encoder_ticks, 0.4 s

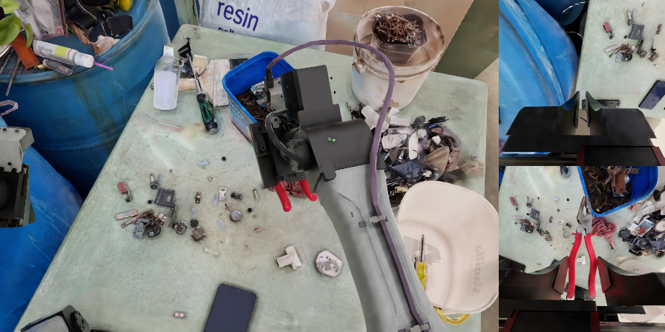R joints 20 82 85 -60 -4 -4, 307 -113 229, 50 24 -83, 41 -91 -2, 60. L joints 32 66 67 -70 13 30, 190 327 181, 42 0 -91, 0 -100 0, 13. Camera -25 -88 815, 49 5 -87, 11 -99 0
2270,2977,3020,1364,2006,2008,60,2417,2793,2806,1250,2194,2389,13

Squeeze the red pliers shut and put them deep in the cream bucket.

2161,2898,3061,1239,2010,1998,19,2417,2793,2806,1250,2194,2389,13
